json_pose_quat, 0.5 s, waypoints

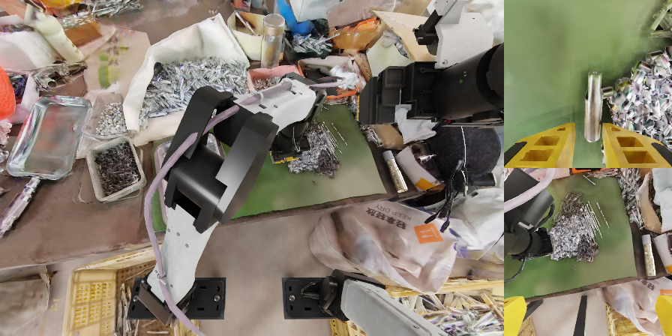R 271 -221 305, 48 -3 -88, -2 -100 2, 94. L 346 -85 18, -2 1 -100, 19 -98 -1, 19. Camera 56 7 550, 44 0 -90, 0 -100 0
{"right": {"position": [0.271, -0.221, 0.305], "rotation": [0.011, 0.969, -0.010, 0.246], "gripper": 0.094}, "left": {"position": [0.346, -0.085, 0.018], "rotation": [0.006, -0.996, -0.094, 0.007], "gripper": 0.019}}

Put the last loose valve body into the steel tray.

{"right": {"position": [0.272, -0.221, 0.306], "rotation": [0.011, 0.969, -0.010, 0.247]}, "left": {"position": [0.345, -0.083, 0.011], "rotation": [0.015, -0.996, -0.085, 0.015]}}
